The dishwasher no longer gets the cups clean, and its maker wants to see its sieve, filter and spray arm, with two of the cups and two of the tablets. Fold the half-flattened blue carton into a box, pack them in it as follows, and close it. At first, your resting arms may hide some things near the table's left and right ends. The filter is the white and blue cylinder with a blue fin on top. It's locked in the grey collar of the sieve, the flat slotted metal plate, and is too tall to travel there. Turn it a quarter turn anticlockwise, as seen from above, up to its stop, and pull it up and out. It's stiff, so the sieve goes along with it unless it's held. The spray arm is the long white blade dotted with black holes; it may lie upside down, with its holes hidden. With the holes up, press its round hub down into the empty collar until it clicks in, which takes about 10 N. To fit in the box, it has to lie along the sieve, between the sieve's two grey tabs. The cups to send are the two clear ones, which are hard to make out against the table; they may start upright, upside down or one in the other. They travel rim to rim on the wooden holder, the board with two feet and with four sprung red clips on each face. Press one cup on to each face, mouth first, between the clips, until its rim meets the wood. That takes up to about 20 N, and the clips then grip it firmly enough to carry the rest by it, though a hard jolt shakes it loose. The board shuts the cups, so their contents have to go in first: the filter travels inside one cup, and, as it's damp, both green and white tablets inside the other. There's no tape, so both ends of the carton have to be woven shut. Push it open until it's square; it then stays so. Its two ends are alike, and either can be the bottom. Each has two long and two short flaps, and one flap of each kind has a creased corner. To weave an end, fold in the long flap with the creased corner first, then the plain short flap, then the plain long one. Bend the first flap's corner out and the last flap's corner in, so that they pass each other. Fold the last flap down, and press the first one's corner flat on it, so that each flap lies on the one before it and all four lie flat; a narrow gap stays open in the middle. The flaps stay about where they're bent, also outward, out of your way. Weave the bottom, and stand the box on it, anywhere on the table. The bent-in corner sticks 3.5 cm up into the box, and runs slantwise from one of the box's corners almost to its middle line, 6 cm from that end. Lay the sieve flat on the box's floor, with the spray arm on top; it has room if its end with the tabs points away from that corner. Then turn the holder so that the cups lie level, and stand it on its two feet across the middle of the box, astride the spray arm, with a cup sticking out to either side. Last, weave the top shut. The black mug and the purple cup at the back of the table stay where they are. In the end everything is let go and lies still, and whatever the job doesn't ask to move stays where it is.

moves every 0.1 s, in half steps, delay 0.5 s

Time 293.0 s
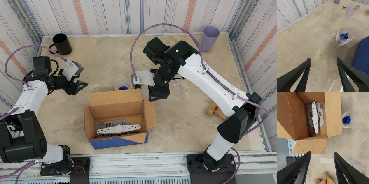C561 R510681346469595496497504600052 L437700377558564550566500424060

R569502507516518515500
R553492511517514514500
R551494507519514514500
R553502503517516514500
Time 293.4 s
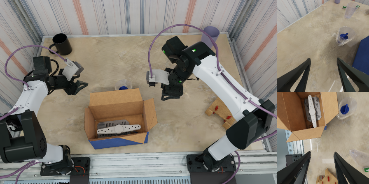C561 R522683349466594498505504600052 L437700377558564550566500424060

R568512499515520513500
R553502503515516511500
R548502501517514510500
R554506499517516510500
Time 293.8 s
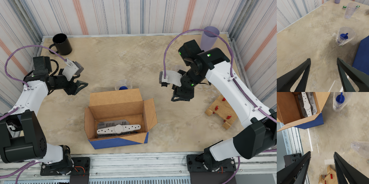C561 R533686349464593503516503599052 L437700377558564550566500424060

R570514495515522511500
R552504499515516511500
R548506501517514508500
R552510501517514508500
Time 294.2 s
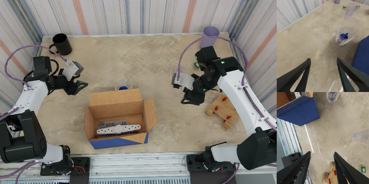C561 R544691349462592508528503596052 L437700377558564550566500424060

R568518497517520508500
R550506501517514506500
R548508501517512504500
R555510503519512504500
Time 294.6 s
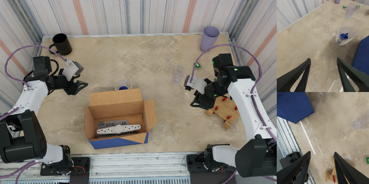C561 R556696347461591514542504591052 L437700377558564550566500424060

R570520501517520504500
R554512501516514502500
R547512503516510500500
R545514504514510501500
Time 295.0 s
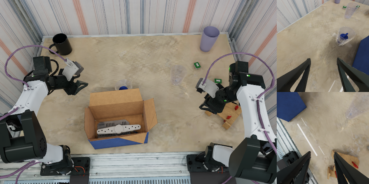C561 R567700347461590521554504584052 L437700377558564550566500424060

R548518501512512501500
R534512503510506501500
R519514508512502499500
R509516513512498497500
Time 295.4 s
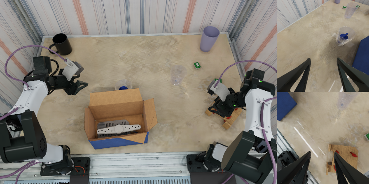C561 R576704346463589527563503578052 L437700377558564550566500424060

R507516511512500497500
R505514512510500497500
R501512508508500499500
R497512506506500499500
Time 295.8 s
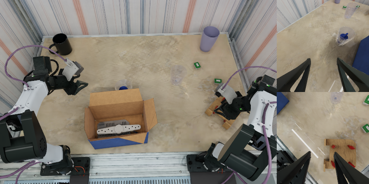C561 R583707346464588531568503573052 L437700377558564550566500424060

R494512505
R492510503
R494510503504500502500
R494504505
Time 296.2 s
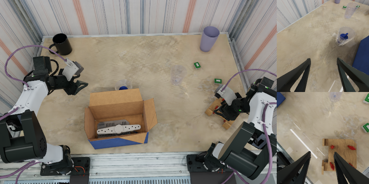C561 R584711346465588532568501573052 L437700377558564550566500424060

R495498507
R494496505
R494496505
R494496503
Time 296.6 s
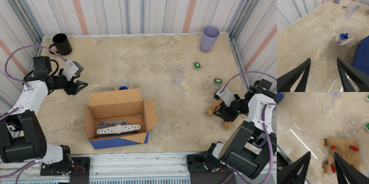C561 R583714346464588531569502573052 L437700377558564550566500424060

R494496503
R494496503
R496494502
R496494502
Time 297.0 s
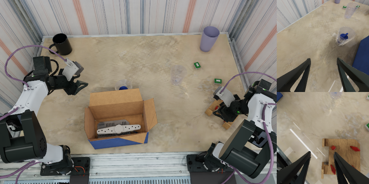C561 R584714346464588531568502573052 L437700377558564550566500424060

R498494502
R500496500
hold
hold
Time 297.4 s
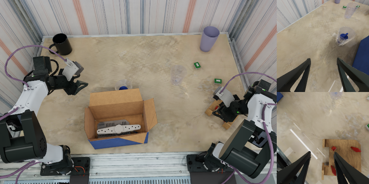C561 R583714346463588532568502573052 L437700377558564550566500424060

hold
R501506506502500498476
R501514514504500496476
R500520516504502496487
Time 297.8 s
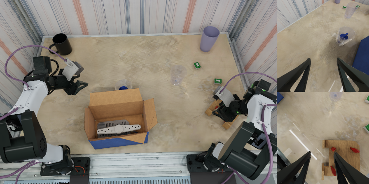C561 R583714347464587533568501573052 L437700377558564550566500424060

R500522518
R502524516
R501526514
R501530512
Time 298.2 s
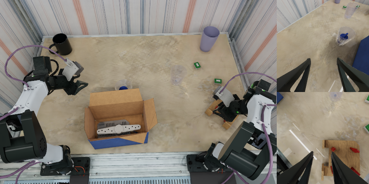C561 R582714347464587533568500573029 L437700377558564550566500424060

R501532512
R503532512
R503532510
R503532510
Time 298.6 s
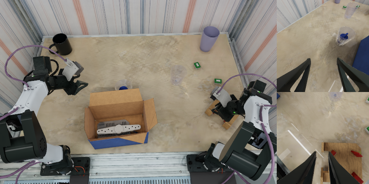C561 R581717349464587535569499573028 L437700377558564550566500424060

R503530510
R505526508
R505524506496500498500
R502524502
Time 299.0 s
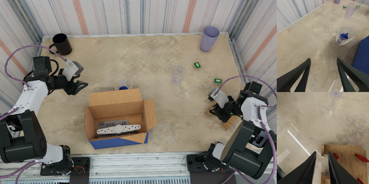C561 R580721350464586535569499573028 L437700377558564550566500424060

R500526498494500501500
R500522496494500501500
R502516498
R502512500
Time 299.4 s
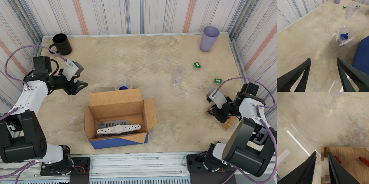C561 R580725350464586535569499573028 L437700377558564550566500424060

R502510500
R502510500
R502510500
R502508500
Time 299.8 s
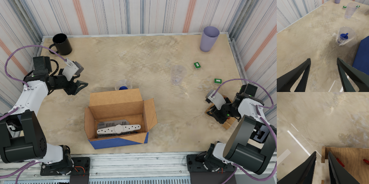C561 R579726350463586534569500573028 L437700377558564550566500424060

R502504500
R504502500
R504502500
R504502500
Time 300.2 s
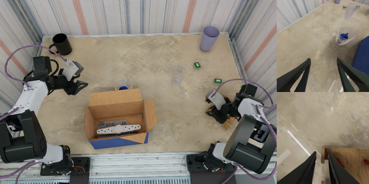C561 R579727350463587534569501573028 L437700377558564550566500424060

R504502500
R504502500
R504502500
R504502500
R504502500
R504502500
R504502500500502496472
R504502500500502496472
R500500498498500500491
R499502494498500500493
R499502494498500500493
